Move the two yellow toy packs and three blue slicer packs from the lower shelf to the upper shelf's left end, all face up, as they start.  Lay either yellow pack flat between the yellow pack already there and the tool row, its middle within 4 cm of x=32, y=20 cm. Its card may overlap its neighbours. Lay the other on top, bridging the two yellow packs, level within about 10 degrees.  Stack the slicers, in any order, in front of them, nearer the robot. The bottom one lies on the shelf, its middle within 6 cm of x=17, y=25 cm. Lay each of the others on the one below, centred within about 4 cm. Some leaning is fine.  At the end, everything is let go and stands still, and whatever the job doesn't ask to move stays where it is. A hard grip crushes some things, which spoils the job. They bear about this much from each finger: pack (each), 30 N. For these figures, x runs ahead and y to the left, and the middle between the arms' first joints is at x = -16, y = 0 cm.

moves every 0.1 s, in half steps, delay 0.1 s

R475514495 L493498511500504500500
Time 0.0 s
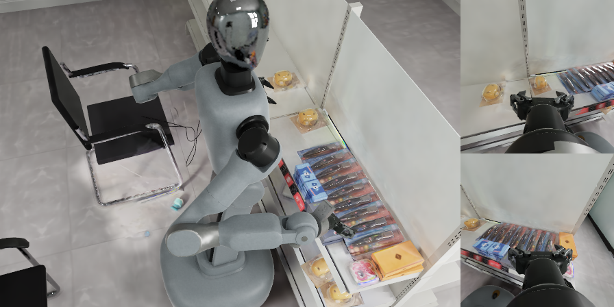C549 R602810446568557546557499418102e461769404 L548813608579560506506501400102e408761562

R449528488500498500500 L488494520501510502500
R432540484500496503500e447428505 L482496528501512504500e488462551
R456528488e470440486 L487498519500506503500e488462542
R456532488 L484500521500506503500
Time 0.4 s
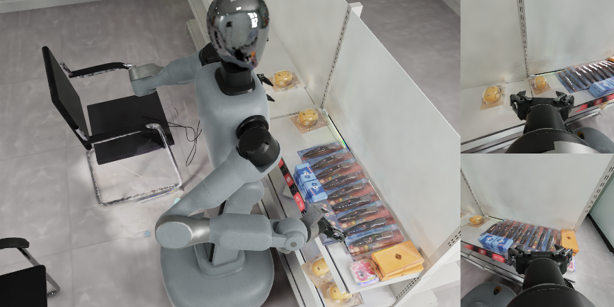C549 R594814445567557548558499419102e454761407 L546811611579561501500501400102e407757568

R446534488501496502500 L485496523500510503500
R432544484e469434503 L482496531501510502500
R456530488e484444484 L488498520501506502500e496470529
R460540489500498506500 L487500522500506503500e497466534
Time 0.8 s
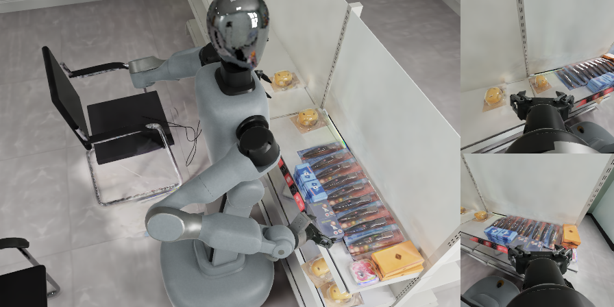C549 R584820442566557549560499420102e448751407 L544810615579562496494502400102e407753574

R458550488501496502500 L484496521500512503500
R452562483500496503500 L479496531500512503500
R468542487e504470476 L487498522
R480544488e515480464 L488500523501504502500
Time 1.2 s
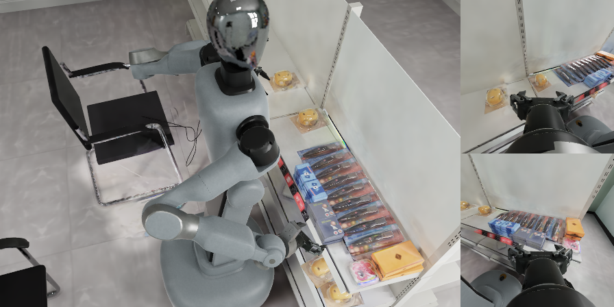C549 R577829440565557550562499421102e447747406 L541809619577563490486501401102e407748581

R477562488501496502500 L485496520501510502500
R473576483503496503500 L483494530501512502500e504476533
R485548489 L488498520500506503500e504482523
R497548490501498502500 L487500522500506503500
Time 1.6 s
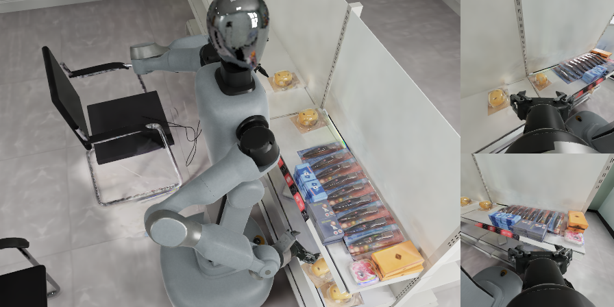C549 R572840438563557552563501422102e450747401 L539808623576563485480502402102e407745585

R501562489500496500500e529530476 L485494520500510503500
R498576486500496500500e535536476 L482494531501510502500
R498550491 L488496520501506502500
R502550490501498502500 L487498522500506503500
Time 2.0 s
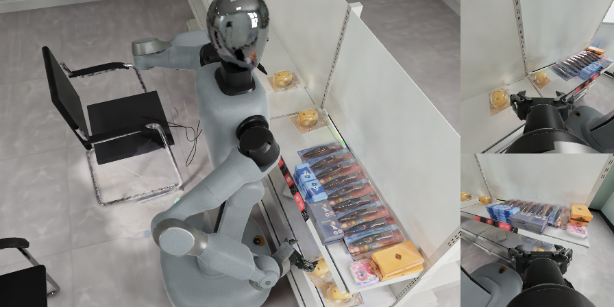C549 R572851436562557554565501424102e455753398 L536807627574564480473502404102e409743590

R507560489 L485496520500510503500
R506574485501496502500 L483494530500510503500
R502550490 L488498520500506503500
R504550489 L488496523501506502500
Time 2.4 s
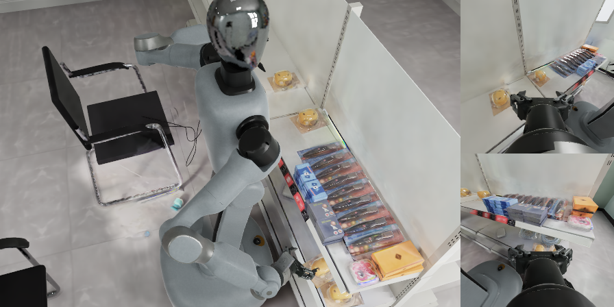C549 R573862434561556556566502425102e460760397 L533806631572565475467501406102e411741594

R505562491500496500500 L484494521500510500500
R507574489 L483494530501510502500
R505550491 L487498522500506503500
R503550495501498502500 L490498522500506503500
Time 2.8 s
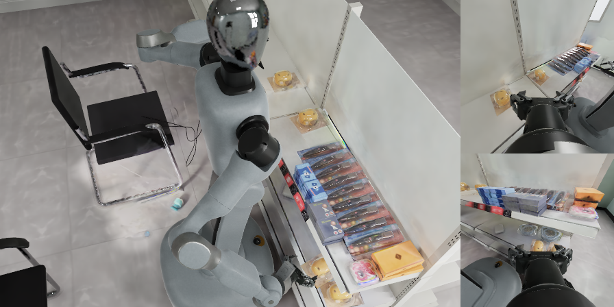C549 R574874432560556557568502426102e466768397 L531805635569566471461501408102e413739598

R506562495 L485496523500510503500
R509574492 L483492530501510502500
R503550495 L488496520
R506550498 L495500509e503472513
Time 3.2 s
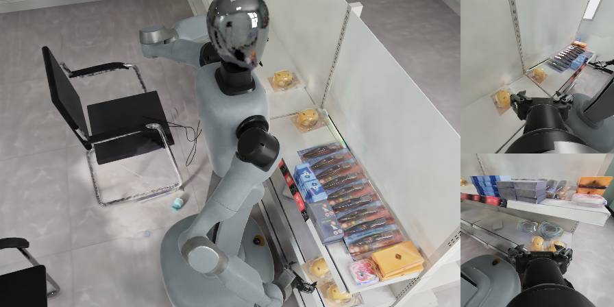C549 R576885431559556558568503427102e473776399 L528804639567567467455501411102e415737603

R508564501501498502500 Le502468512
R510570502
R507550499
R506540500
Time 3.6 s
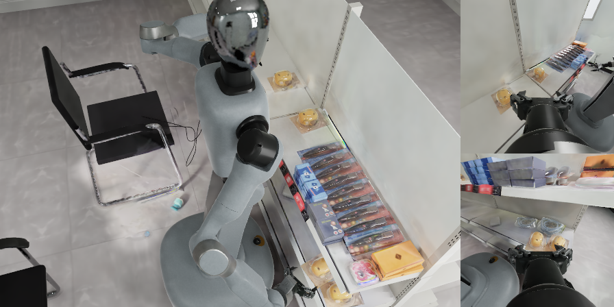C549 R577896431559556558569503428102e480783401 L528804639566567467455500411102e415734604

R505538503
R505536503 Le503480510
R503530503 Le503478510
R501524502e515520518
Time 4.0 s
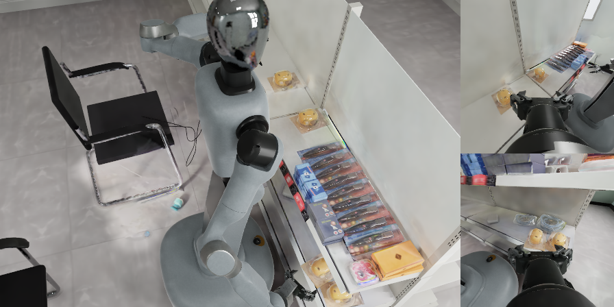C549 R579903431559556558569503427102e485788403 L528804639567567467455500411102e415732604

R500520503e513518518
R504516499
R504512499
R504512502 Le504484507
